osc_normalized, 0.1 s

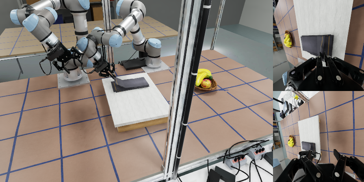R 489 -333 333, 4 51 -86, -8 -86 -51, 88. L 365 -101 172, 4 55 -83, -7 -83 -56, 12. Camera 1498 -334 815, -78 28 -55, 34 94 0

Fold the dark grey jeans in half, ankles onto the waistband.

[0.010, -0.007, 0.011, -0.010, 0.000, 0.000, -1.00, -0.001, -0.005, -0.009, 0.018, 0.001, 0.001, 0.99]
